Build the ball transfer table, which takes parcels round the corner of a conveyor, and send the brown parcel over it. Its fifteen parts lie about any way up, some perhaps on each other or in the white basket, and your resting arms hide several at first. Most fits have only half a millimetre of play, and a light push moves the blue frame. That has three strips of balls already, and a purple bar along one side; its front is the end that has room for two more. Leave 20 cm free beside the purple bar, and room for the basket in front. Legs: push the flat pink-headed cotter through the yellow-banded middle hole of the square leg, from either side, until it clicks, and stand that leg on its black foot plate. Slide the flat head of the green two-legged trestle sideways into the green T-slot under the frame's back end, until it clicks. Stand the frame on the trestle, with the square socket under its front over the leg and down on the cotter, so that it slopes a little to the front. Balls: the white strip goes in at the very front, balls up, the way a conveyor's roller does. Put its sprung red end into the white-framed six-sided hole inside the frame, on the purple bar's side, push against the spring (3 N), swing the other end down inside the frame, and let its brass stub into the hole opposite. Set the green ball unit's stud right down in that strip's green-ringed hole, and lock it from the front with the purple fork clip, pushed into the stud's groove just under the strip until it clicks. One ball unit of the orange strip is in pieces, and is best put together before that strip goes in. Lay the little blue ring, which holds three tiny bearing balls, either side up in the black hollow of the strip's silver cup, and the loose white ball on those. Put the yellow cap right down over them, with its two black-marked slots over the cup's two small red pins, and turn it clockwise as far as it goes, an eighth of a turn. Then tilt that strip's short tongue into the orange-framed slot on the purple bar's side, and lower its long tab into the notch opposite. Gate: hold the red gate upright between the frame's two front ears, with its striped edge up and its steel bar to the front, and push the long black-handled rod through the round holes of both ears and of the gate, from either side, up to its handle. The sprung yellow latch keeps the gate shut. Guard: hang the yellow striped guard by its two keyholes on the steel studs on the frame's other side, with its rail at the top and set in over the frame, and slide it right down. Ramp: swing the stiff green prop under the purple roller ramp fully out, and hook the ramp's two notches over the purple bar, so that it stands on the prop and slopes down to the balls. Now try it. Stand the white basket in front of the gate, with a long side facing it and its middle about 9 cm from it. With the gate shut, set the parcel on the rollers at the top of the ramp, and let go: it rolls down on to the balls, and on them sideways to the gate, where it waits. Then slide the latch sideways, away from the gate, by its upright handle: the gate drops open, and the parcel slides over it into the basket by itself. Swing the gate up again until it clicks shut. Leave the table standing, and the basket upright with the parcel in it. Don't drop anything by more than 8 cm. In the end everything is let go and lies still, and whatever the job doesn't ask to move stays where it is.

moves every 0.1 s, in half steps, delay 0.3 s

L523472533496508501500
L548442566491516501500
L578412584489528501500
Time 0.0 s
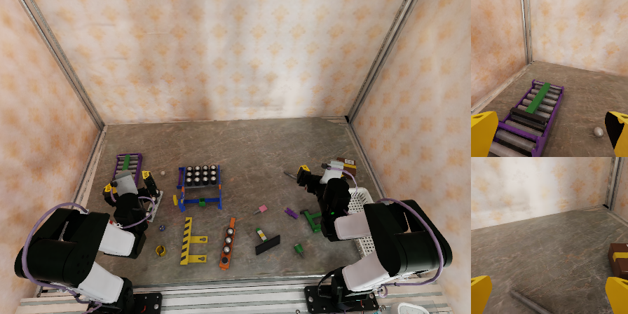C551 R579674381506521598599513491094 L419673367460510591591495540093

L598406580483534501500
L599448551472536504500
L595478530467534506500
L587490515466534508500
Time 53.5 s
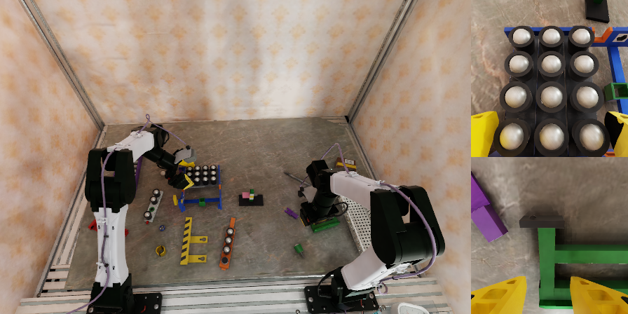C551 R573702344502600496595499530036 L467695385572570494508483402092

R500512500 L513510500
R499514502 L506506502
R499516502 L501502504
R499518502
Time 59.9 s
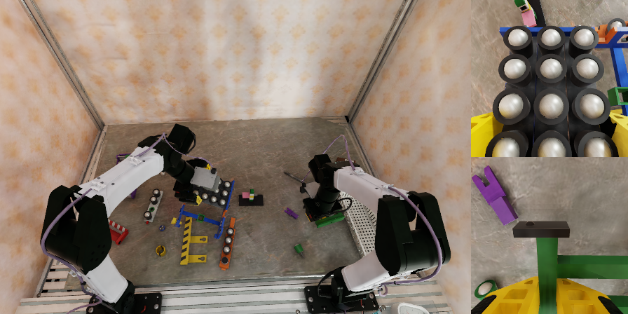C551 R573694343501600496595500530012 L482672357542590512475524406083

R421468504487504534490 L502442532566504523490
R425474499484504531490 L504440535565502521490
R423478498481502532490 L506434535565502521490
R419480497480502536490 L505430537567500519490
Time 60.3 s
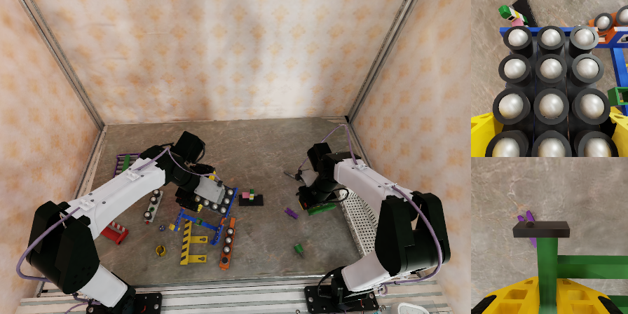C551 R563685352486599505594512531012 L484669350533592522461534414083

R425484497479502533490 L504430541566500517490
R419482497478500535490 L505428537568500517490
R415480498478500535490 L507424538572498519490
R422484494479500533490 L506426542569496516490
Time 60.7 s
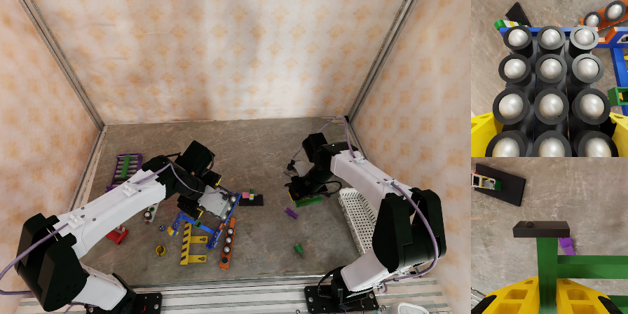C551 R552678355470595504591527532012 L487666345528591531450541424083

R420482493478498535490 L506420540571496514490
R416480494478498537490 L506414542575496514490
R423484497479498533490 L504414545572494510490
R418482495478496535490 L510408541574496511490
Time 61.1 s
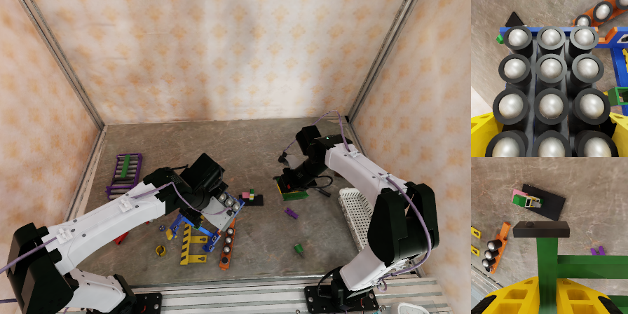C551 R543673357457590501586540532012 L489664340524589538440544434083

R415480498477496539490 L511404539578494512490
R425486497479496533490 L507408544573492509490
R428488496479494533490 L506406540572492506490
R432490497479494533490 L502404545572488504490
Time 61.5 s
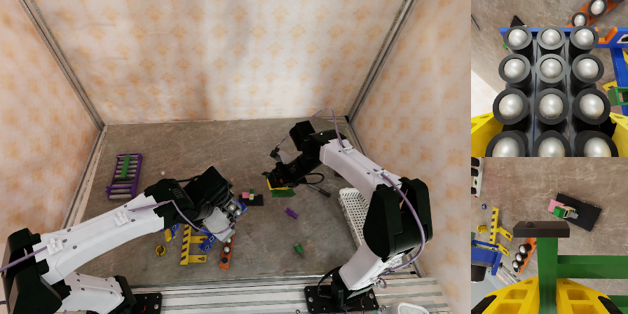C551 R531668358442581495577556531012 L492660335519584550428547449083

R430490501481494534490 L501402544573486502490
R441494502485494527490 L501408544566486498490
R448496500486494525490 L497408547564484495490
R453496502488494524490 L497408549563482495490
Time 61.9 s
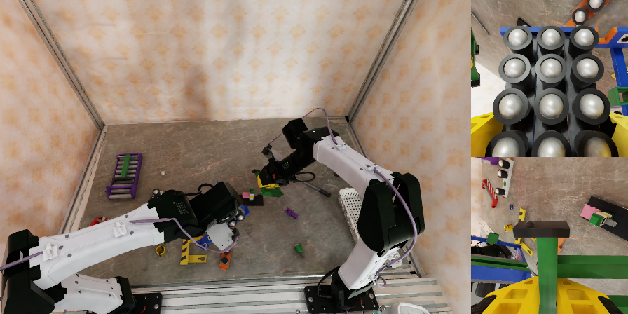C551 R524665357433574489569566529012 L494658332518580558421547460083

R455500502487496521490 L499408548563482493490
R458504501488496519490 L500408546561482492490
R460504502488494519490 L499408548560482490490
R461504502488494519490 L497408547558482489490
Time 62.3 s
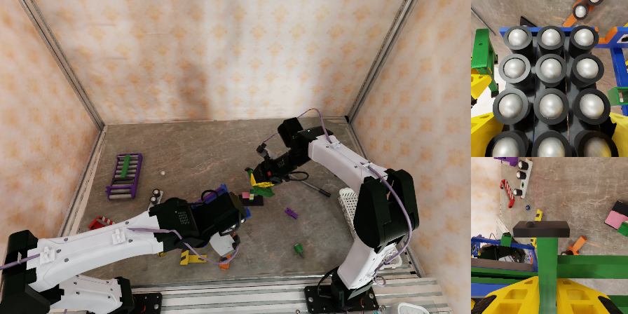C551 R518663357427566485561574527012 L495656330517575564416545469083

R461504502488494517490 L498408546558482489490
R465506499489494515490 L496408545557480487490
R471506499491496514490 L495412549555478486490
R477508501492496512490 L492414552552476483490
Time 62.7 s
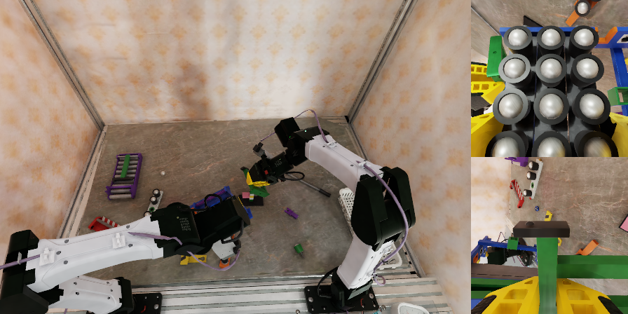C551 R515662357423562483557578526012 L496654329517572567414544475083

R480510502491498510490 L491416554550476482490
R483512501491498508490 L492416552550476482490
R483514501491498508490 L492416552550476482490
R485512500492498506490 L492420550547476484490
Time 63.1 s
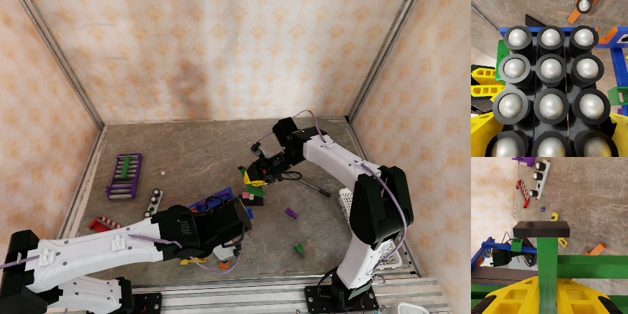C551 R514661357422559482554580526012 L497654328518571568413544477083

R490508499495498503490 L494428546543478484490
R497504497 L493442542537478489490
L493452536532480491490
L490460530527482494490
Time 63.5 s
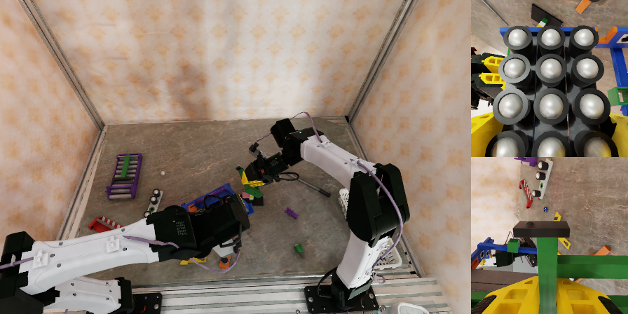C551 R512662357420557480552582524012 L497650330519566573415548479083

L490468526522484497490
L487476521517486499490
L487482515514490502490
L488488511510492503490
